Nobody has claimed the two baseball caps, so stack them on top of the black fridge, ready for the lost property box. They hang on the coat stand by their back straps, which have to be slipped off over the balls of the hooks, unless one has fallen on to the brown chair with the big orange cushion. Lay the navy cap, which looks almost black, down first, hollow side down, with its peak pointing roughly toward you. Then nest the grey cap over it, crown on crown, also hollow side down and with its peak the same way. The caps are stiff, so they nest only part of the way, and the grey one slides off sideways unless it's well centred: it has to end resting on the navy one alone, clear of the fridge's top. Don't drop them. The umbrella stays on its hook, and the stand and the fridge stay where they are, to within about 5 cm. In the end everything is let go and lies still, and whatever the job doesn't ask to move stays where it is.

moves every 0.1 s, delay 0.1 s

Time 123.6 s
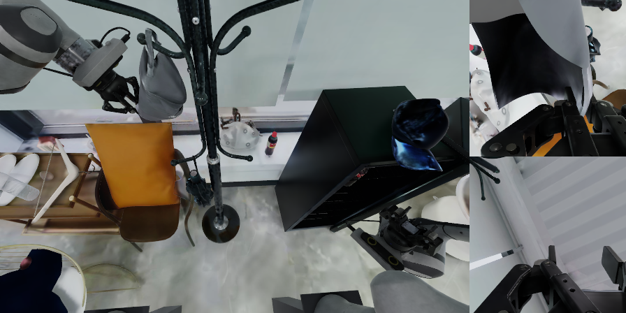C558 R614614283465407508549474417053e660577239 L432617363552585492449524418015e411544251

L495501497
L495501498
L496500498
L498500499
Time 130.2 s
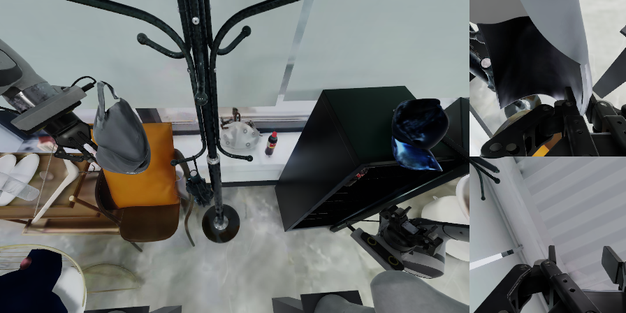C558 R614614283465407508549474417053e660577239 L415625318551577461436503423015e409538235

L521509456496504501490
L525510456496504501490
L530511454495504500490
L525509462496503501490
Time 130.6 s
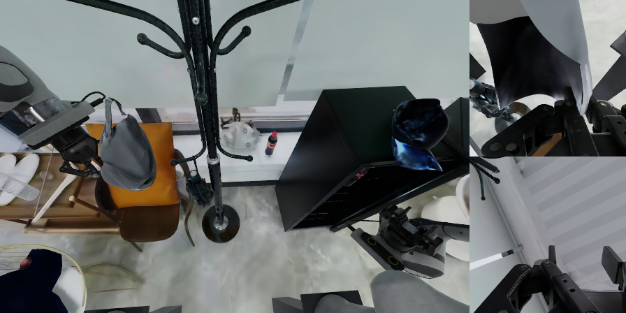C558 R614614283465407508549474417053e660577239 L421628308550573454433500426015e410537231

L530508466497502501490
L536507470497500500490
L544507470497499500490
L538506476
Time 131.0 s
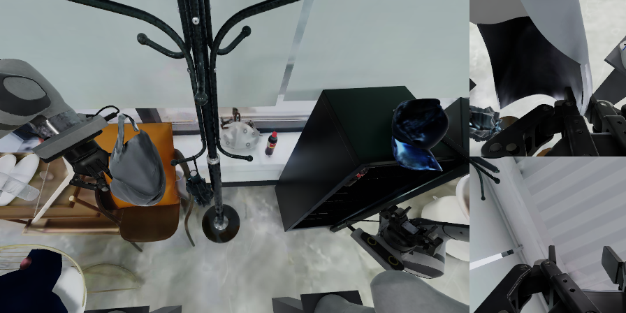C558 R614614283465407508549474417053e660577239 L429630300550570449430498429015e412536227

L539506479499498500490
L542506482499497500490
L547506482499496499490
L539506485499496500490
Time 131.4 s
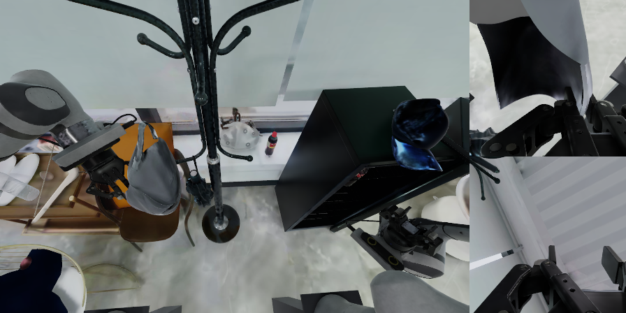C558 R614614283465407508549474417053e660577239 L441631295552567446429498429015e414536225

L540505485500496501490
L542504486500496500490
L547503485500496500490
L539503486500496500490
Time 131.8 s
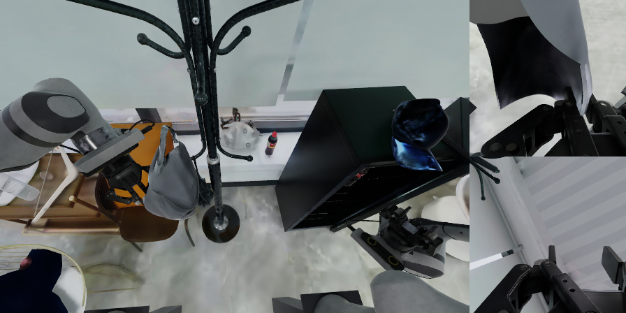C558 R614614283465407508549474417053e660577239 L453632292554564445430498429015e415535223

L539502486500496500490
L541501486499495500490
L546500486499495499490
L538500487500495500490
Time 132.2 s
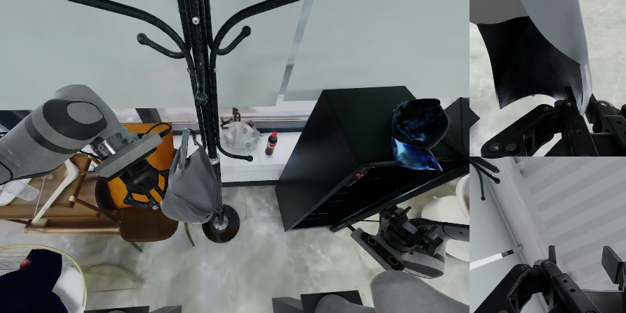C558 R614614283465407508549474417053e660577239 L465632290556561444430499428015e417535222

L539499487499495500490
L541498487499494500490
L546497487499493499490
L537498488499494500490
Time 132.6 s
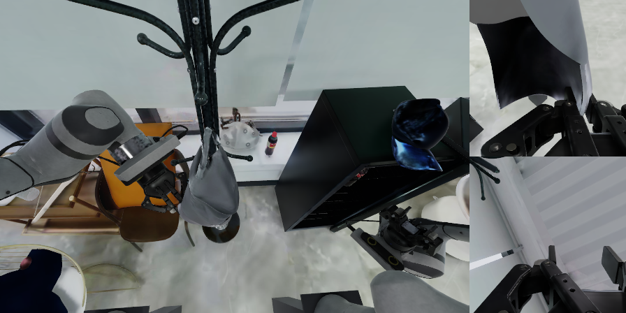C558 R614614283465407508549474417053e660577239 L477630287560557444432500427015e418535222

L537497488499494499490
L539496488499494499490
L544495487498493498490
L536497488498494499490
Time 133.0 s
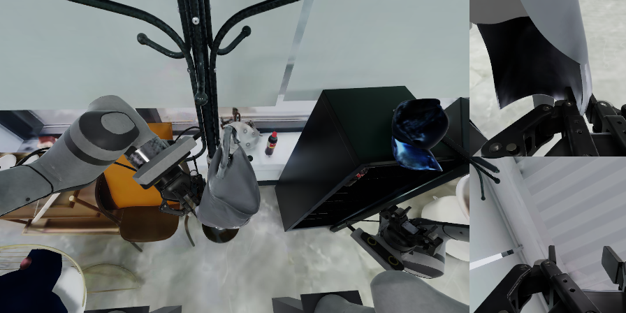C558 R614614283465407508549474417053e660577239 L488628285564553444434501425015e419535221

L537497487498494499490
L539497488497493499490
L544496487496492498490
L536498489497493499490
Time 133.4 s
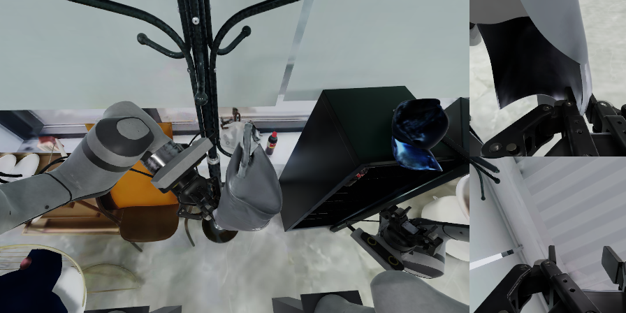C558 R614614283465407508549474417053e660577239 L500626282568548445436502423015e420535221

L537499489497493499490
L539498490496493498490
L544497490495493498490
L536499492496494499490
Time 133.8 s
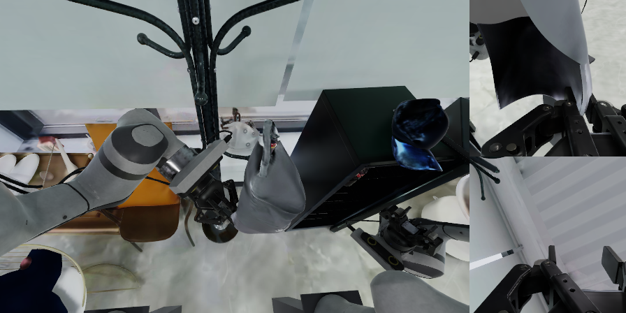C558 R614614283465407508549474417053e660577239 L512623280572543446439503420015e421535220

L538499493495494499490
L540497494494493498490
L546495495494493497490
L538497496495494498490
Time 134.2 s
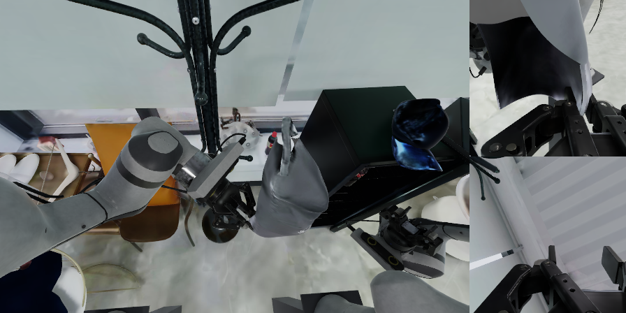C558 R614614283465407508549474417053e660577239 L523621277577537448443502418015e423536221

L540496497495494499490
L543494498494494498490
L548492498493494497490
L540494499494495498490
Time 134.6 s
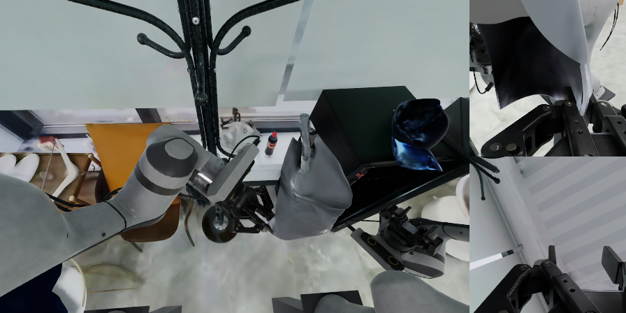C558 R614614283465407508549474417053e660577239 L534618275580531449446501416015e425536223

L541494501494495498490
L543492503493494498490
L548490504492494497490
L540493503493495499490
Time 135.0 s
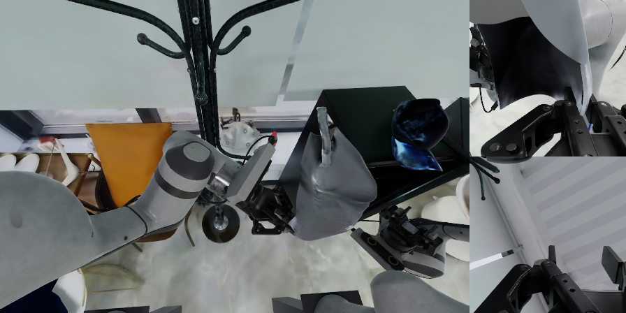C558 R614614283465407508549474417053e660577239 L545615275584524451449499414015e427537227

L541492505493496498490
L543490508492495498490
L548487510492495497490
L541491508493496498490
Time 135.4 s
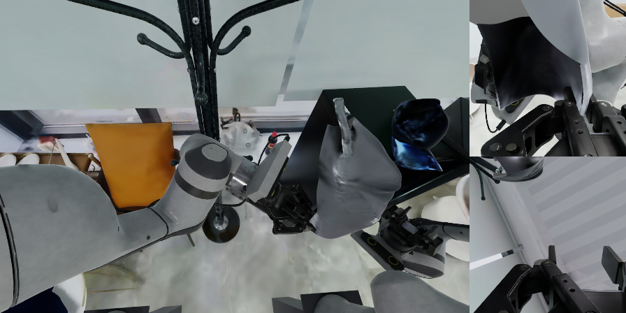C558 R614614283465407508549474417053e660577239 L556611276586517452452496412015e430539232

L542491509493496498490
L544490510492495497490
L549487512491495496490
L541490509492496497490
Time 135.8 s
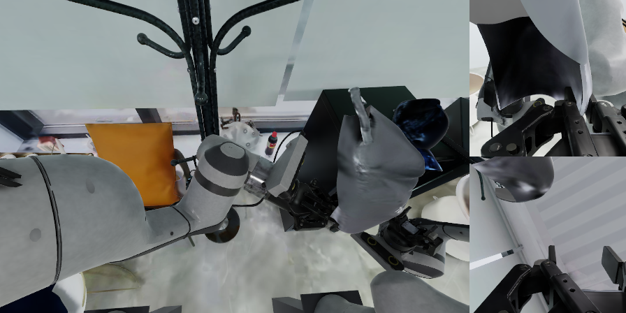C558 R614614283465407508549474417053e660577239 L567607278588510454454494411015e434541238

L542490510492496497490
L544489511491495497490
L547487512490495497490
L541489510492496498490
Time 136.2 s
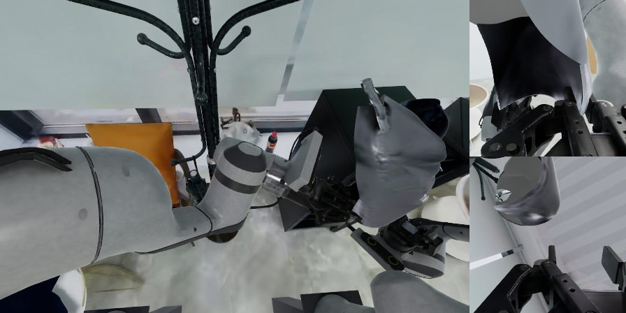C558 R614614283465407508549474417053e660577239 L578603280590502456456490411014e438544243

L538491509492496498490
L533492509493496498490
L530493508493496498490
L527494506494497499490
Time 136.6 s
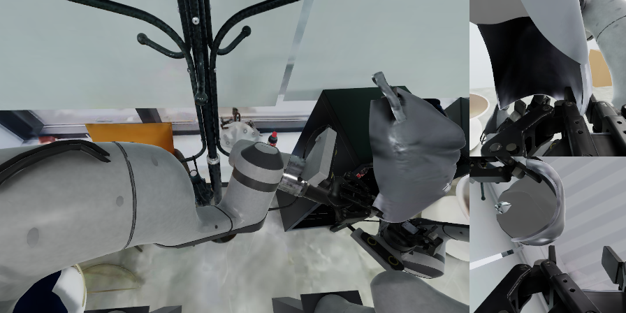C558 R614614283465407508549474417053e660577239 L587600282591496458458488410015e442548248

L523495505494497500490
L520496505495497500490
L518496504495497500490
L516496504495498500490
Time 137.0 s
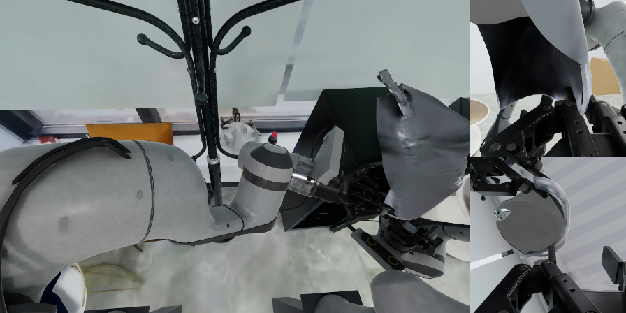C558 R614614283465407508549474417053e660577239 L592599283591493459459486410015e444550250

L515497503496498501490
L515497504496498501490
L513498503496498501490
L511498502496498501490
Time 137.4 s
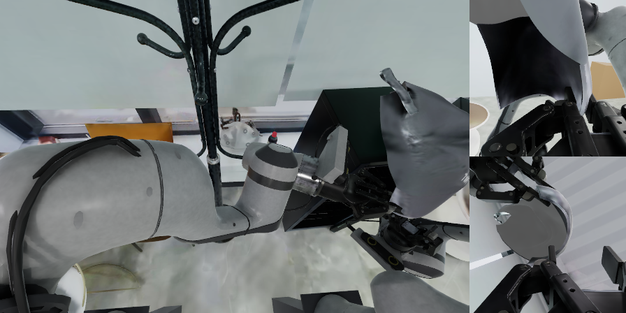C558 R614614283465407508549474417053e660577239 L594598284591491460459485410014e446551251

L508500502497498502490
L506500502497498502490
L505500501497498502490
L505500501497498502490
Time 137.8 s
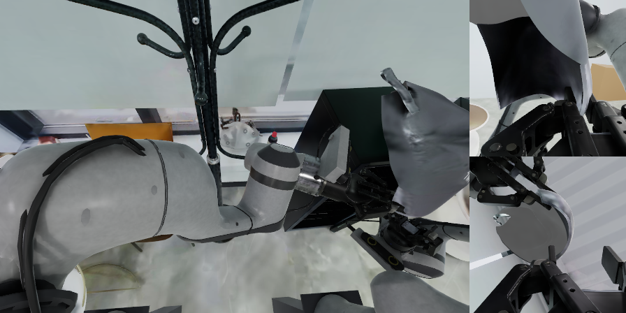C558 R614614283465407508549474417053e660577239 L595598284591490460459484410015e446552252

L504500500498499502490
L503500500
hold
hold
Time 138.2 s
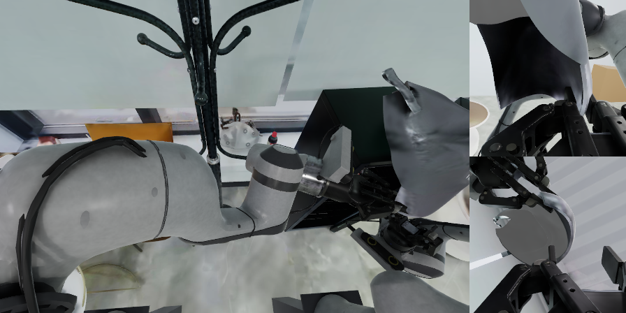C558 R614614283465407508549474417053e659577239 L597598284592491461460482410015e447552252

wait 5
R496490501499499500500
R492480503
R488470504498498500500
R485463505497497501500
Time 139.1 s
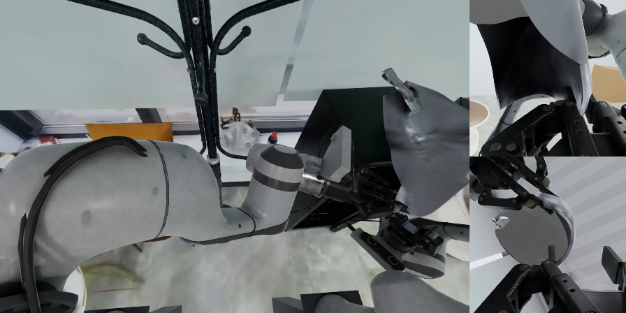C558 R613611284465407509549474417053e658574239 L597598284592491462460482410014e447552252

R486462504498497501500
R487464503498497501500
R489470502
R492474502
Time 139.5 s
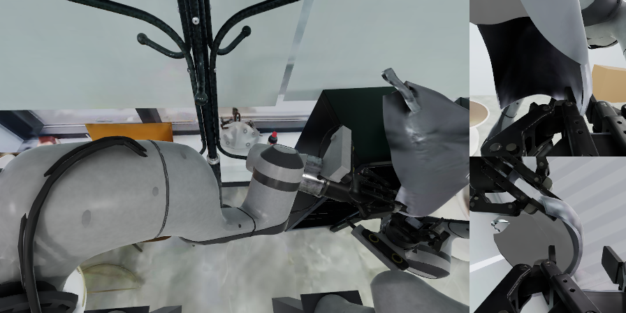C558 R609603285465407510550472418053e652566239 L597598284592491461460482410015e447552252

R495481501500498500460
R498487501500498501460
R500491501500498501460
R502493501501498502460
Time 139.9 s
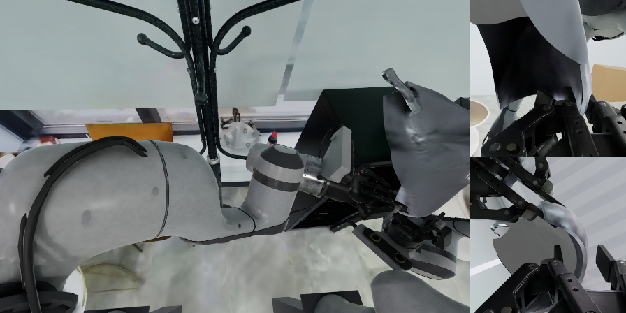C558 R607599285464408511550471418032e648562239 L597598284592491461460482410015e447552252

R502494501501498502468
R503494501501498502478
R502495501501498502486
R501496501501499501493
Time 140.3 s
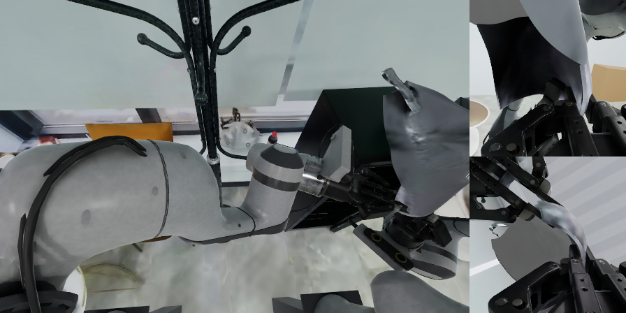C558 R608599285465407510551471419007e648561239 L597598284592491461460482410015e447552252

R501498501500499501493
R501499500500499501494 L499502499
L499502498
L499502498
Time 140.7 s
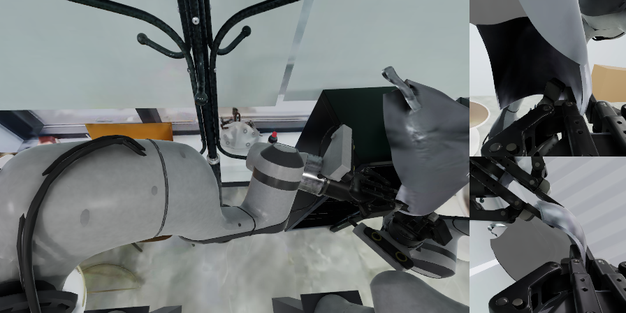C558 R608598285465407510552472419007e648561240 L597597285592491461460482410014e447552252

L499502498
L499503499
L499503499
L499503499
L499503499
L499503499
L499503499
L499503499
L499503499
L499503499
L499503499500500500524
L499502499500500500524
